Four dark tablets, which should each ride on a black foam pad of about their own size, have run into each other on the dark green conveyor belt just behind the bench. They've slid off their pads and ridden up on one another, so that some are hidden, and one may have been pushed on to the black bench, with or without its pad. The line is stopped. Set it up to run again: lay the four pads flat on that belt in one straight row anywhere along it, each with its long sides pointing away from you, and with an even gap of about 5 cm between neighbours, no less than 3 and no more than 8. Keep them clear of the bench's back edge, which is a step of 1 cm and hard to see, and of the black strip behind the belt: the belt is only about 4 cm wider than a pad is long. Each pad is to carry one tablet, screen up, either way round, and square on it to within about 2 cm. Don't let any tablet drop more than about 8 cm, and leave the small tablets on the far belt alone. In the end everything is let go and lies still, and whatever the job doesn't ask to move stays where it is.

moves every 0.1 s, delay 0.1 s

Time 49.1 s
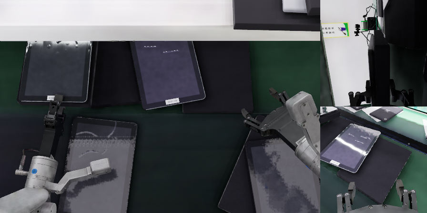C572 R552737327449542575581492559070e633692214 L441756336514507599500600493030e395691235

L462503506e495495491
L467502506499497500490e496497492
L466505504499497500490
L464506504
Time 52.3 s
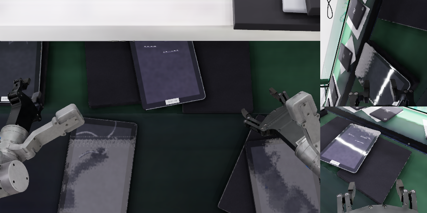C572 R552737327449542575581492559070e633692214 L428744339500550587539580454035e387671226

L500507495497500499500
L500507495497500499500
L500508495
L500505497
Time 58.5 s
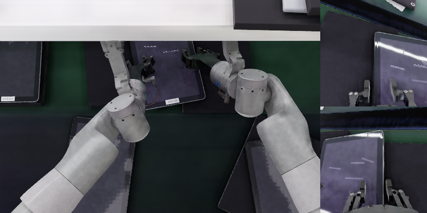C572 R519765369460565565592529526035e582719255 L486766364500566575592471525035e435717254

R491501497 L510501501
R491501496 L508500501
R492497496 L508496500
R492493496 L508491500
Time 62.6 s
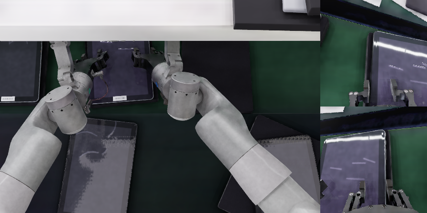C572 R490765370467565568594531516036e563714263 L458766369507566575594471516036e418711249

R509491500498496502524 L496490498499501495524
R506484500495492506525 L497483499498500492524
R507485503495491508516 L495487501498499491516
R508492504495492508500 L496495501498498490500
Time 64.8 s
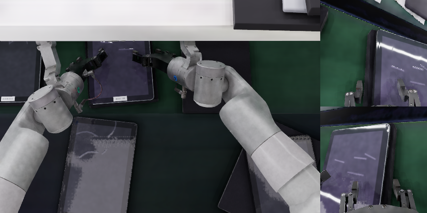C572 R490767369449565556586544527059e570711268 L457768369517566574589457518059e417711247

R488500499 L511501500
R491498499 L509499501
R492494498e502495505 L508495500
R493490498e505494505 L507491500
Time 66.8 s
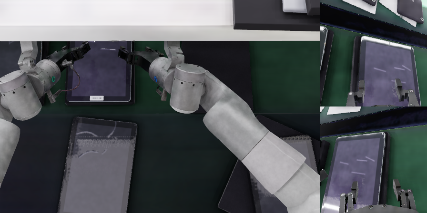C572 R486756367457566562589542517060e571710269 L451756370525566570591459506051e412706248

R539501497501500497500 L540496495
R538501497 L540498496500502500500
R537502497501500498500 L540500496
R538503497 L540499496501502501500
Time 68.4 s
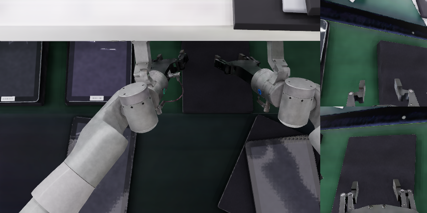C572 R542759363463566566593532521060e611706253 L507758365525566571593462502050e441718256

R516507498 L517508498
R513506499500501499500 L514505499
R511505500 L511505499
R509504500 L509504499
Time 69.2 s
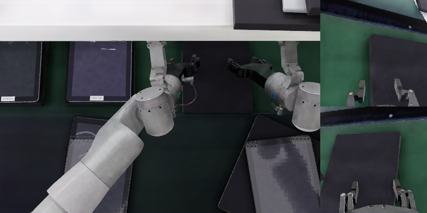C572 R550762362464566566593530521060e614705250 L515763364525566571593463502050e447718257

R504503500 L505502499
R502502500 L503501500
hold
L502499500
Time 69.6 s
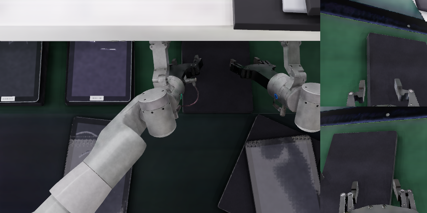C572 R551763362464566566593530521060e615705249 L516764364525566571593463501050e447718257

L502499500
L502499500
hold
hold
hold
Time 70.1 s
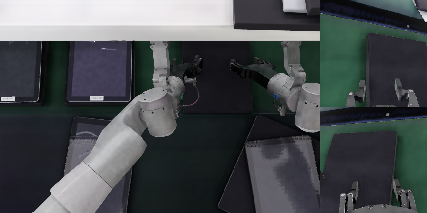C572 R551763362464566566593530521060e615705249 L516764364525566571593463501050e447718258

hold
R499508499 L503508500
R499516499 L506516500
R497516498 L505516499
R496510499 L503511499
R491504500 L506506499
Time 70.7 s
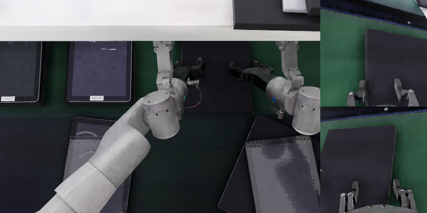C572 R551767362464566566593530520060e614706249 L518768364526566571593463500050e449719258

R488502500 L510502499
R489500500 L509500499
R490499499 L508500499
R490495498 L508496498
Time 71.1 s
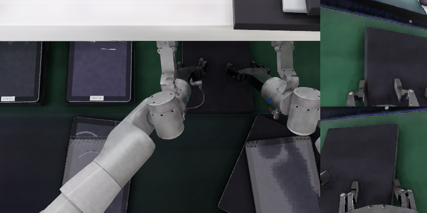C572 R550769362466566567594529519061e612707250 L520770365524566571593464502050e451718258

R491491498 L508491498e496495506
R491486499 L507487498e495495506
R491483500 L507483499
R491487499 L507489498
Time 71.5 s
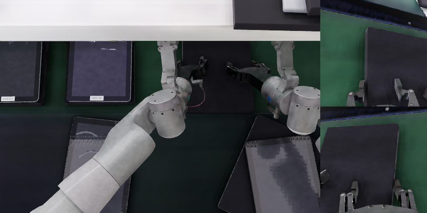C572 R550767362466567566594528519061e613706250 L520767365523566571594465502051e450717260

R491492499 L507495499
R491495499 L507498498
R491495499 L507498498
R491495499 L507497498
R491496499 L507497498
R492496499 L507498498
R492496499 L507498498
R492496499 L507498498
R492496499 L507498498
R492496499 L507498498
R492496499 L507498498
R492496499 L507498498
R482493502 L497495501
R472490506 L487492505
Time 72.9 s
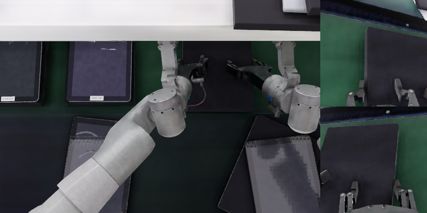C572 R549765362467567567594528519061e612706251 L519765365524566571594465502051e449717260

R462494509 L477495509
R458500510 L473500510
R465501507 L480501507
R470504505 L485504506
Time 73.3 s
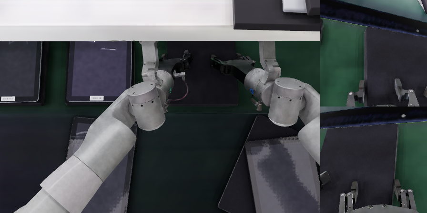C572 R539764366466567567594529519061e605708255 L509765368524566571594465502051e443716260

R472509506 L487509505
R477508502 L492509503
R485504499 L501506500
R492502499 L506503499
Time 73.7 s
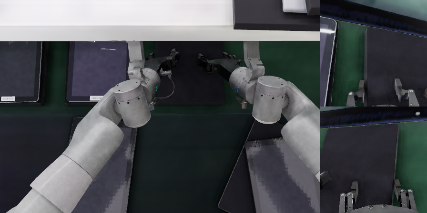C572 R532768368466566567594529519061e600710258 L502769370523566571593465502051e441715259

R493502499 L506503498
R495501498 L504501498
R498500498 L502500498
R502498498 L497498498
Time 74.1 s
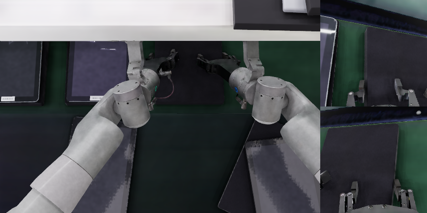C572 R532769368465566567594529520061e600710258 L502769371524566571593464502051e440715259

R507497499 L493498498
R506487499 L493488500
R506477500e505500496 L494477501
R512477491501499500474e514500488 L503476490499501500484
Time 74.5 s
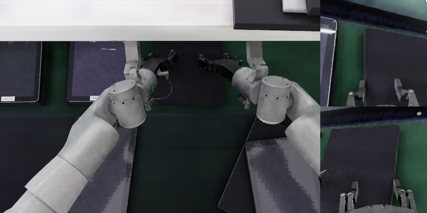C572 R533765367463566566593530521060e603709257 L501766370526566570593463500050e438715258

R518483479501498501474 L510482478498502499484
R523490474500498500484 L513487473498502499490e499510486
R524493473500498500500 L513492472498501499500e502512484
R525496471500497500500 L516496470498501499500
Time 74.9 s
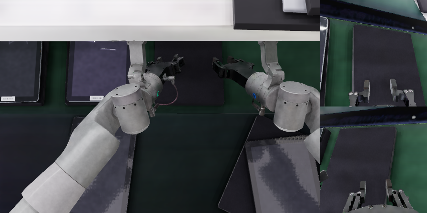C572 R538757359460564565591532525035e611708250 L506758361529567568592462499035e436717255

R526499470500498500500 L517498469497502499500
R519500482 L510499481
R518502481500499500500 L510500481499501499500
R520499475501497501500 L513500474498501500500
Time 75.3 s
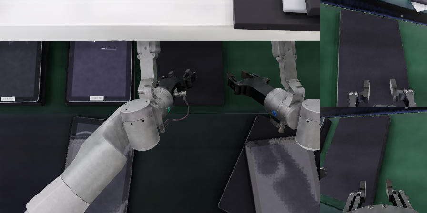C572 R545756349457563564590533528035e620704241 L513756351532568566592460497035e437720251

R526501471500498500500 L517500468497502499500
R518502482 L511500480
R518502481500499500500 L509502480498501500500
R520499475500497501500 L513501474498501500500
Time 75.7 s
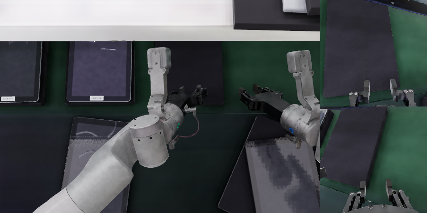C572 R551755340453562563588534532035e628698233 L519756341534570563591459496035e438722247

R527503470499497499500 L519500468498502499500
R518503482e510486483 L510501481
R518503481500499499500e509485483 L510502481498501499500e507507488
R519501474501498501500 L513502475498501499500e509509485
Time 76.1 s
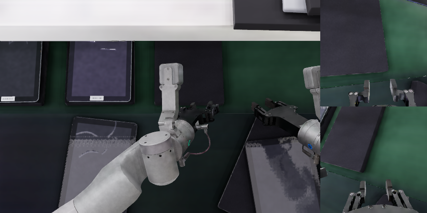C572 R558754331450561561587535535035e634690226 L525756331537571561590458495035e440724243

R525504469500498500500 L518502468497502499500
R518505480 L509502480
R518505480499499499500 L510501481498501499500
R519501475500497500500 L513502475
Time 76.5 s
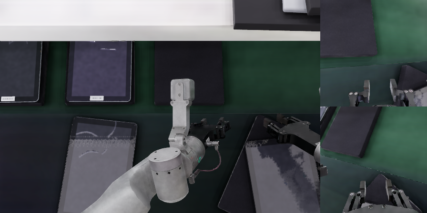C572 R564755321447559560585537538035e638679220 L531756322539572558590456494035e443727239

R525504470499497499500 L518502468498502499500
R518505480 L510503479
R517506479499498499500 L509503481498501500500e508505488
R519503474500497501500 L513503475498501500500e511506484
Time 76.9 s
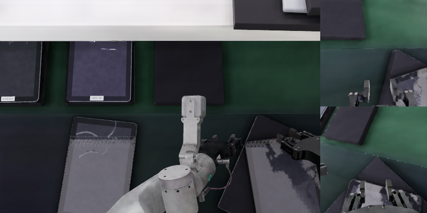C572 R571755312444558558583538542035e641667218 L537756312542572555589454493035e445729235

R525506469499498500500 L518503468497502499500
R518506480 L510503480
R518506480499498498500 L510503481498500499500
R520503475500497500500 L513504475498501499500
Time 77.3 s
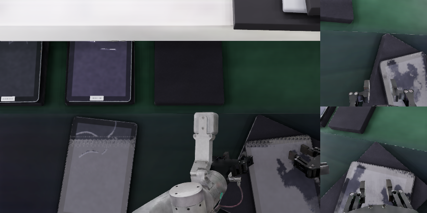C572 R577755303441557557580539545035e641656219 L543756302544573552588453492035e448730230

R524506472499498499500 L516504470497502499500
R518506481 L510503480
R514506485500499499500 L508504484
R513505486 L507506485499501500500
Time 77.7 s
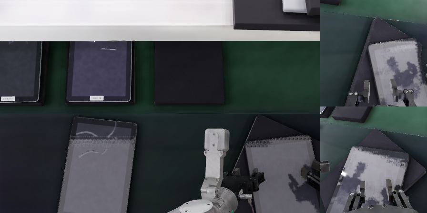C572 R582756295439557555579540547035e640650220 L549757294546574550587451492035e451731226

R513507486499499500500 L507507485
R511505489 L504506489
R510504492500499499500 L504505491498500500500
R508504493 L502504493
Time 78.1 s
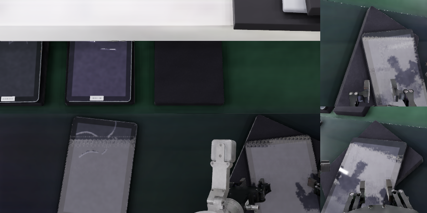C572 R586758289437556554577541549035e640648220 L552758288547574548586451491035e452732224

R506503497e500499502 L500503497e499500501
R505502497 L500504496
R504501498e500499501 L499503498e497499505
R505502497 L499504497
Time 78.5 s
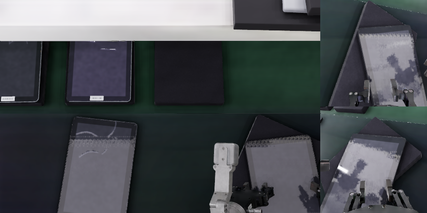C572 R587758287436556553577541549035e640648220 L554759286548574547586450491035e452732224

R505502498e500500500 L498503499e496499507
R506502498500499500500 L499504497500501501500
R504501499e500500501 L499503499e496498507
R505501499 L500504497
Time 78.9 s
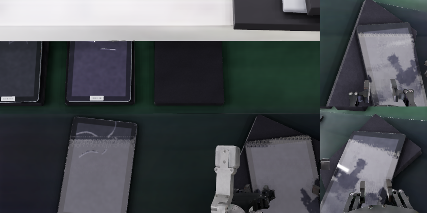C572 R588759286436556552576541550035e640648220 L554759284548574547586450491035e451731226

R504501499 L498503499
R504501500 L497503500
R503501500 L497503501
R503501500 L497503501
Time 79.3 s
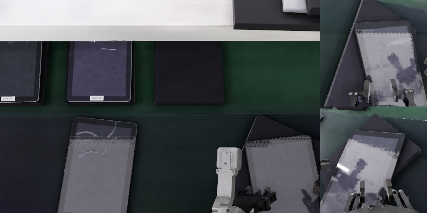C572 R589759285435556552576541550035e640648221 L555759284549574547586450490035e451731227

R503501500 L497502501
R502501500 L498502501
hold
hold
hold
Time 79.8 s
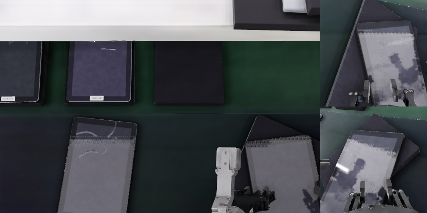C572 R589759285436556552576541550035e640648221 L554760284548574547586450490035e450731228

hold
Le495497513
Le491493527
Le489490534
Le490488536
Le490485538
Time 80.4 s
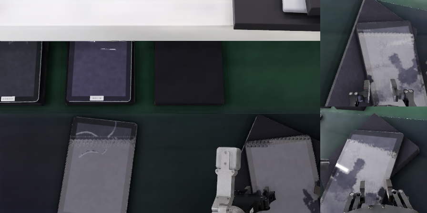C572 R589759285436556553576541550035e640648221 L555760284548574547586450491035e448729236

L497501500e491482541
L497502501e492479543
L497502501e493476544
L496502501e495474544
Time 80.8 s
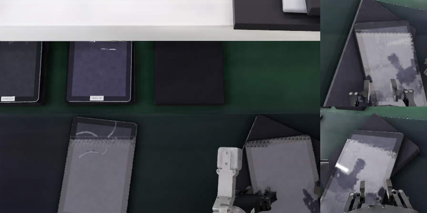C572 R589759285436556553576541550035e640648221 L555759284549574547586450490035e445724247

L495503501e496478534
L495503502
L496503500
L497502500
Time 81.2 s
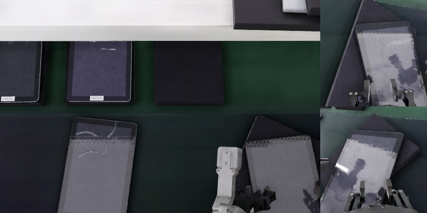C572 R589759285436556553576541550035e640648221 L555760284548574547586450490035e444719255

L499502500
L499501500
hold
hold
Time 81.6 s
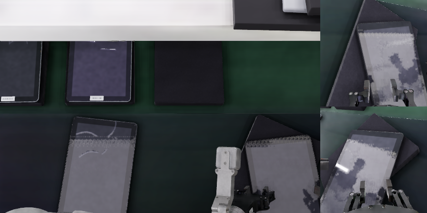C572 R589759285436556553576541550035e640648221 L554760284548574547586450490035e444718257

hold
hold
hold
R500508500 L500507500
R501516500 L501515499
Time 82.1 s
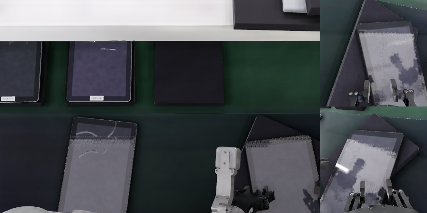C572 R590760285436556552577541550035e640648221 L554760284548574547586450490035e444718258

R498514501 L501515499
R497509501 L501510499
R492504500 L507504500
R488501500 L512501501
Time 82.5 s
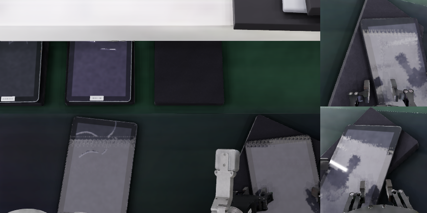C572 R589765285436556553577540550035e641653219 L555765284548574547586451491035e444718257

R488499500 L510500500
R491498500 L506500500
R492493499 L505494500
R492488499 L505489500
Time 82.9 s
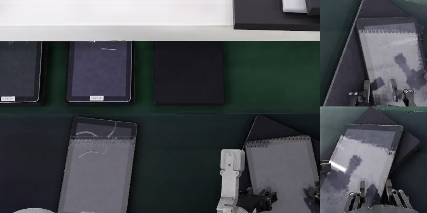C572 R588765285438557553578539549035e641653219 L557765284546575547587452491035e447718257

R490488499501503502500 L503489505500504499500e496491511
R490492500501507501500 L502489509500509498500e489486515
R487496498500510502500 L499491515501512498500
R485497499500512502500 L499493517501513498500
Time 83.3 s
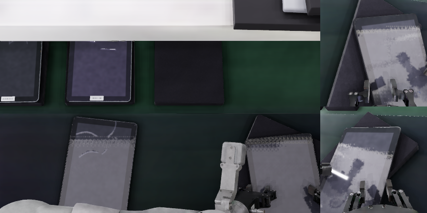C572 R587763286443557559582538542035e640651220 L556764286550576541586452485035e444715261

R484497499500513502500 L498493519502514498500
R482496499500513503500 L497494519501515499500
R481496500500513503500 L498494519501515499500
R481496501501514503500 L499494520501515498500
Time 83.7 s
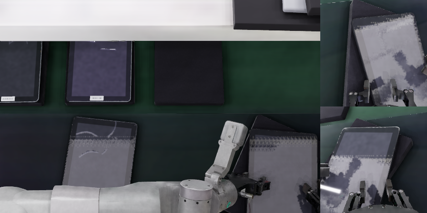C572 R585763286457558569589538524035e641652220 L554764292558576530581451466035e437708266

R480496501501513503500 L499495518501514499500
R480496501501512503500 L499495516501513499500
R482497502501511503500 L501496513500512499500
R482499502501509503500 L501498511500511499500
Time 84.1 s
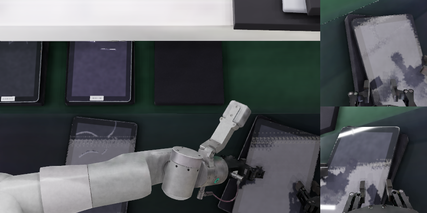C572 R582764286471558576592538507035e641658218 L553763298563575519573451452035e434702270

R486501502502504503500 L503502506500506499500
R489502502502500503500 L504504501
R495501500 L503502497
R498499499 L501500497
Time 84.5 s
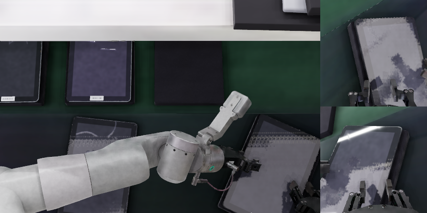C572 R579765286477556579592539499035e641665216 L551764303564575514569452446035e434699272

R502498497 L497498499
R506497495 L492498501
R506499496 L493495501505501496515
R502500498 L496492500509500492515
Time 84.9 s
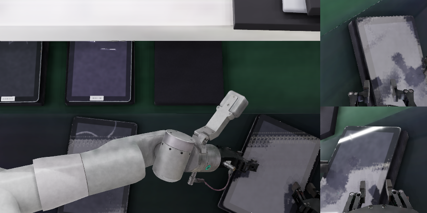C572 R580764285475555579591541500035e641663216 L550763303566574514567451445037e432699271

L496494494509500492510
L496494494509500492500
R500496500499501502515 L498495495507500494500
R501492499498502503515 L498498496504500497500
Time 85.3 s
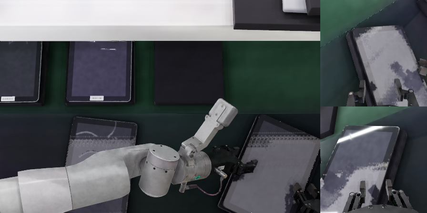C572 R581764285475556579591541500037e641662217 L549760303574563524562452438049e425700267

R501491499499502503510 L499498497502500497500
R500492500499501503500 L499499498502500497500
R500493499499501503500 L499499497503500498500
R500492500500501503500 L499499497503500498500
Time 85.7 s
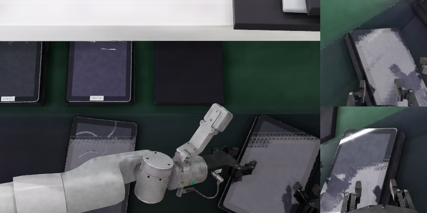C572 R582761285475556579589545496050e641658218 L548759302576558527560452436049e423700265

R500493499499501503500 L499499498
R500496499
hold
hold
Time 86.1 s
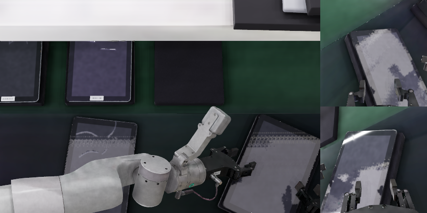C572 R582759285474556579588547495050e641655219 L548758302577557529559452435049e422700264

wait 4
Re500502494
Re500503489
R498495508e500504487
R498493511503500500500e500504486
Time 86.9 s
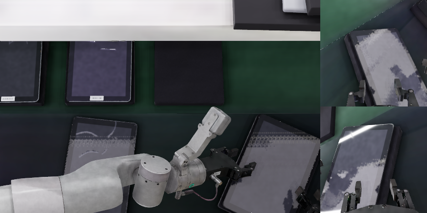C572 R582760282474558577588547494050e641655217 L548758301577557528559452435049e422700264

R497495508e500505483
R497497505e499506478
R497499503e498509468
R498500501e498510467
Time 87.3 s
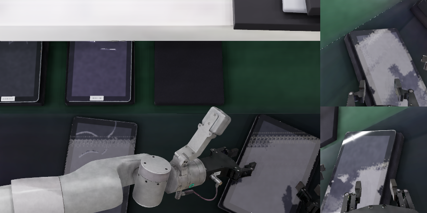C572 R582759284475556579588547495050e641656215 L548758301577557528559452435049e422700264

R498500501e498510468
R499499502e498510470
R498499502e498509472
R497500501e498510475
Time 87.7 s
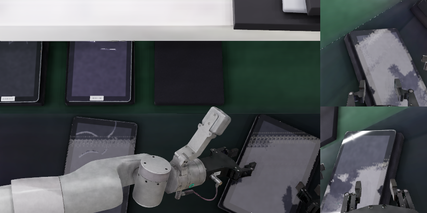C572 R582759284475557578588547495050e641656213 L548758301577557528559452435049e422700264

R496500501e498510478
R495500501e498510482
R494500501e499509485
R494500501
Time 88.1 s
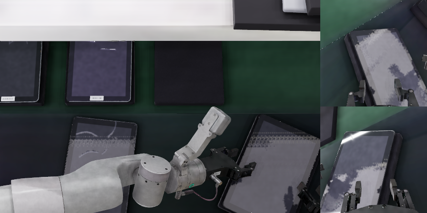C572 R583759284475557578589546495050e641656210 L548758301577557528559452435049e422700264

R495501500
R496503498e499505493
R497504496e499504492
R498501499
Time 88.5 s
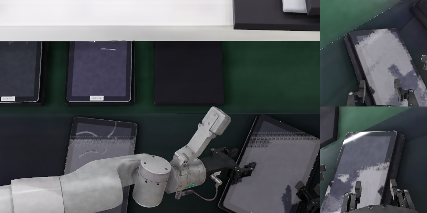C572 R582759285474556579588547495050e641658208 L548758301577557528559452435049e422700264

R497502497
R497504495
R498503496
R499502497
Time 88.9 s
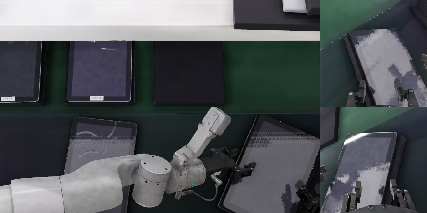C572 R582759285474556579588547495050e641658207 L548758301577557528559452435049e422700264

R499502498
R499501499
hold
hold
